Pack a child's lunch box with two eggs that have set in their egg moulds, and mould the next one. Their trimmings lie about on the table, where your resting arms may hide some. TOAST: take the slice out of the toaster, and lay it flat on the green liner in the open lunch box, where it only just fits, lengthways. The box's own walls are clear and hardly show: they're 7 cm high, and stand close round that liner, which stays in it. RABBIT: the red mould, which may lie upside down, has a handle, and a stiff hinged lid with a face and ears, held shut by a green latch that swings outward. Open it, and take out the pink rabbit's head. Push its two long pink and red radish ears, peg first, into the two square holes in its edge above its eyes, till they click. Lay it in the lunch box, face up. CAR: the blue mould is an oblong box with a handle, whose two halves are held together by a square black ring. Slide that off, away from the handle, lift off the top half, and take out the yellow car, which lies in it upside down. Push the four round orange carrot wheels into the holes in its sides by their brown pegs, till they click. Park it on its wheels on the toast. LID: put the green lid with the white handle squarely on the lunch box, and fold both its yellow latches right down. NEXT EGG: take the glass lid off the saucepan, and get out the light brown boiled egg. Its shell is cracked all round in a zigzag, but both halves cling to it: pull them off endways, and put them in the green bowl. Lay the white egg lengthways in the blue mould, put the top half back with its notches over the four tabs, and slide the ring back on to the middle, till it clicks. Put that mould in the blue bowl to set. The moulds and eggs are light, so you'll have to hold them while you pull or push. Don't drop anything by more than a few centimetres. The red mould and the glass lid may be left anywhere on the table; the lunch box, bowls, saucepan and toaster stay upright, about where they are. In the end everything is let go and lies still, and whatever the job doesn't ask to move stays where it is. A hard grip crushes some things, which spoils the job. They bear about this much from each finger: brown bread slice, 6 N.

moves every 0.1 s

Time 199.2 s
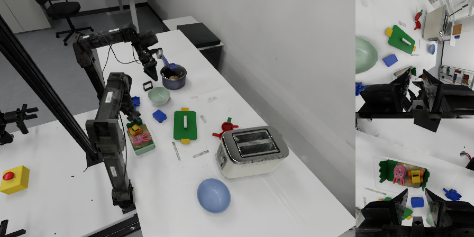C550 R448670387502600504436498577041 L478639423542568439527427437031

R509499499500519504500 L496500505
R513503501500522504500 L497500499
R514503502501523504500 L498500499
R515503503501522504500
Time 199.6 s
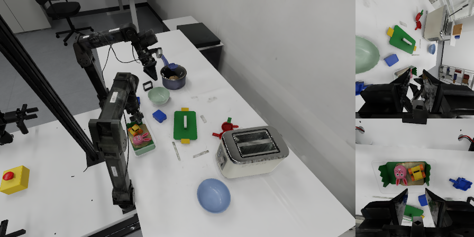C550 R454671388499600504458496591041 L477639423541568439527427437031

R516503503501523504500
R518503504502523504500
R520504504502523504500
R521504505502522504500
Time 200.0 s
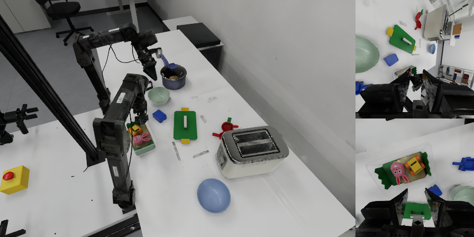C550 R461672389497600507486492599041 L477639423541567439527427437031

R522504505502522505500
R523505506501522505500
R524506506501522505500
R524505507502522504500
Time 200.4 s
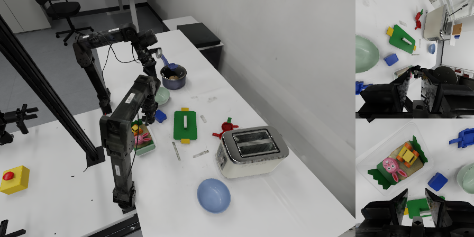C550 R471674390494599509514491599041 L477639423541567439527427437031

R524504507503523504500
R525504508503523504500
R526504508502522504500
R526504508502522504500
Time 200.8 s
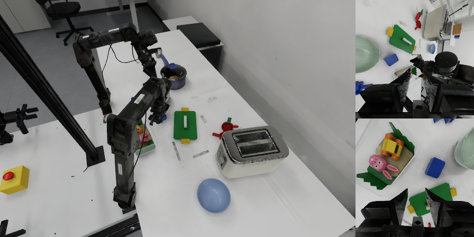C550 R481676392494599513541491591041 L477639423541567439527427437031

R525504508502522504500
R525504508503522504500
R525504508503523504500
R525503508503523505500
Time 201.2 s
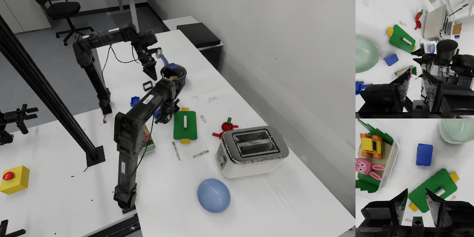C550 R490678393494599516562491578041 L477639423541567439527427437031

R525503509503522505500
R524503508503522504500
R523504507502522504500
R521503508502523504500
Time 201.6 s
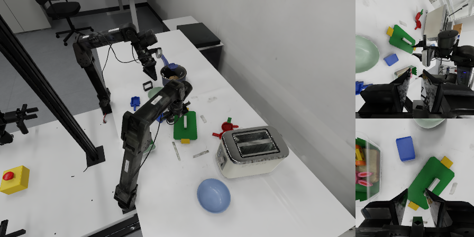C550 R501679395495598520584494554041 L477639423541567439527427437031

R521503508503523504500
R519503507503522504500
R517502507503520503500
R512502506502515502500
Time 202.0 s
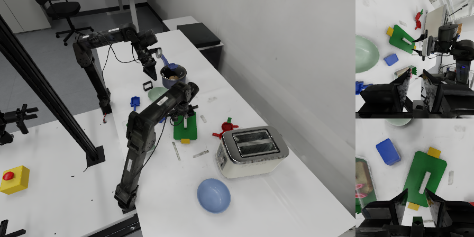C550 R507681396497597522595496531041 L477639423541567439527427437031

R509501506502513502500
R509501505502513502500
R510501505502514502500
R508500505502511502500
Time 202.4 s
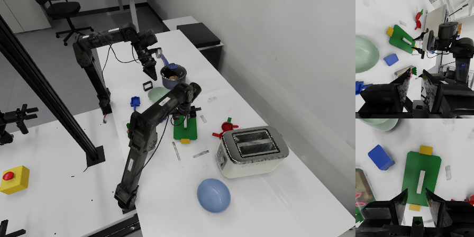C550 R510681397498597524599498516041 L477639423541567439527427437031

R507500505502512502500
R508501504502514502500
R508501505503514502500
R506501504502509501500
